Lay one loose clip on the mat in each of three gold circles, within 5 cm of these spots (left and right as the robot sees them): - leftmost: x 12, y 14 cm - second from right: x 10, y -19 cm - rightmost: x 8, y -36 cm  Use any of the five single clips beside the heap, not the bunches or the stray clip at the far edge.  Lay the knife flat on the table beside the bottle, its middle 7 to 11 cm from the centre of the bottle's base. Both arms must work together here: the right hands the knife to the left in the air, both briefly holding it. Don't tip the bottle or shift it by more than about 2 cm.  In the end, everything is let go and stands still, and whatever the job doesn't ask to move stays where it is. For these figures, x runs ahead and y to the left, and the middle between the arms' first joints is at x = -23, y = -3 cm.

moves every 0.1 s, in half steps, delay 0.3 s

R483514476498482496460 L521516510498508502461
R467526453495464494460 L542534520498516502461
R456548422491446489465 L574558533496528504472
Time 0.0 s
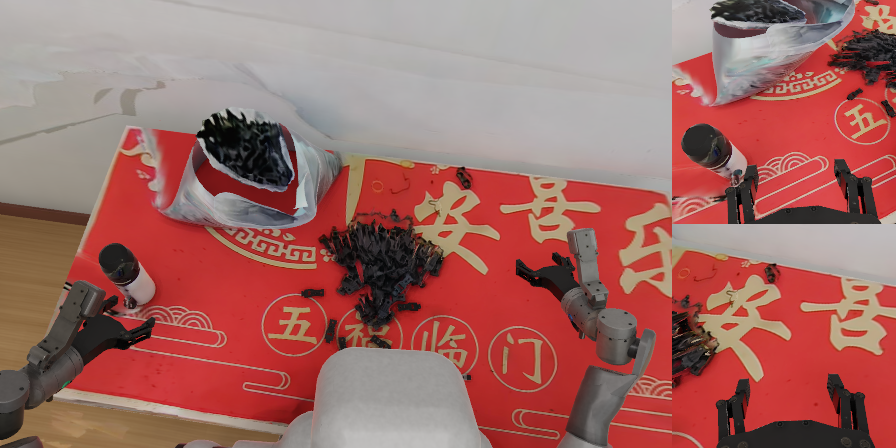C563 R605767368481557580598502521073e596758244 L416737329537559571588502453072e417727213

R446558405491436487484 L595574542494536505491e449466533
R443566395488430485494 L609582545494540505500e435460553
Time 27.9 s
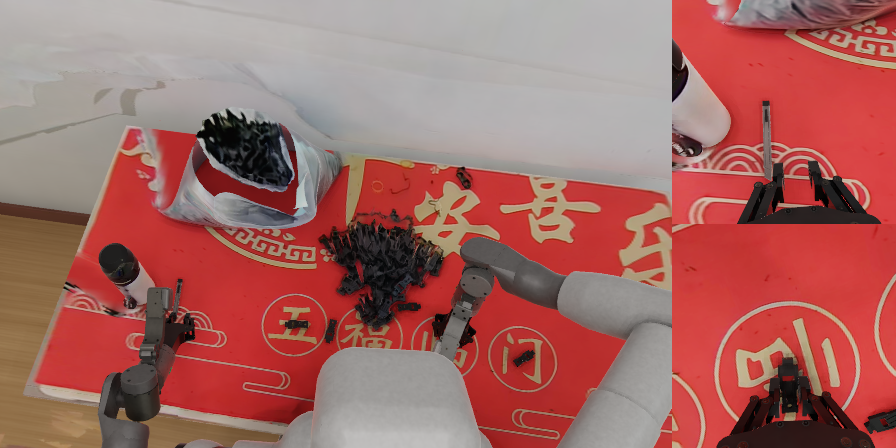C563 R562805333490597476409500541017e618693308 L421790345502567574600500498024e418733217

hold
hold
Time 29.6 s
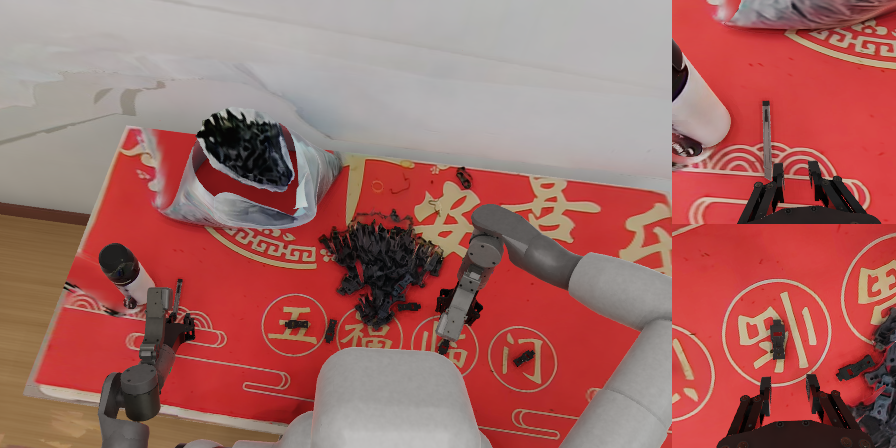C563 R562787340490596476409500541033e619685307 L421790345502567574600500498024e418733217

hold
hold
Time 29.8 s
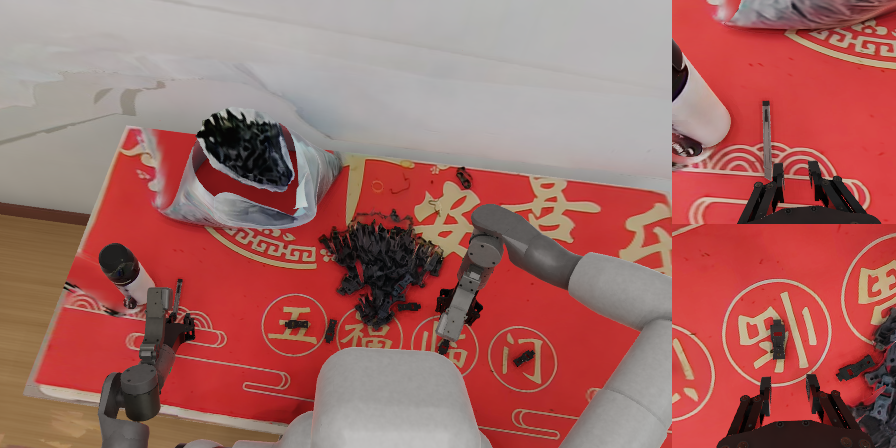C563 R562787340490596476409500541033e619685307 L421790345502567574600500498024e418733217

hold
hold
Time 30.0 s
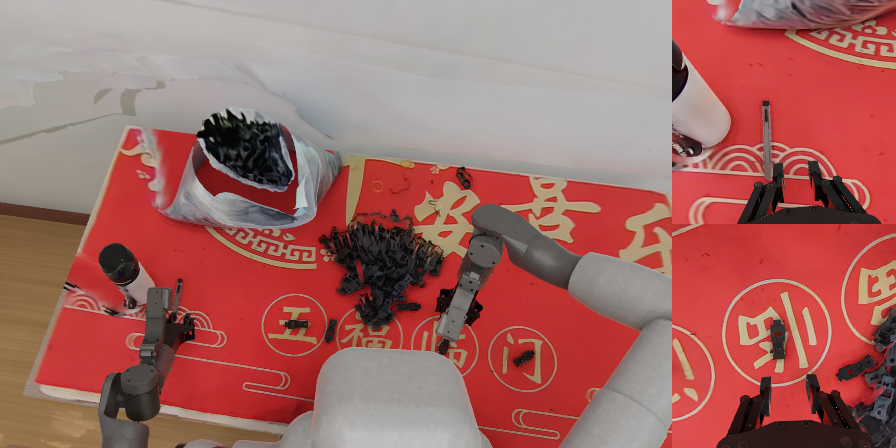C563 R562787340490596476409500541033e619685307 L421790345502567574600500498024e418733217

hold
hold
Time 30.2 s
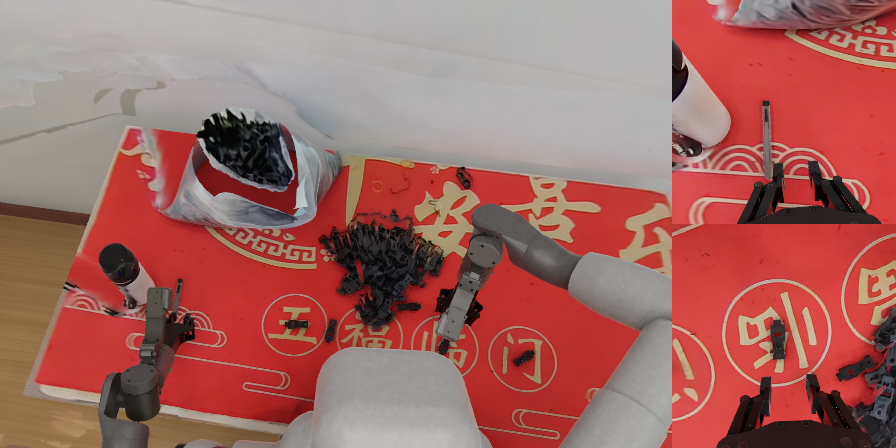C563 R562787340490596476409500541033e619685307 L421790345502567574600500498024e418733217

done
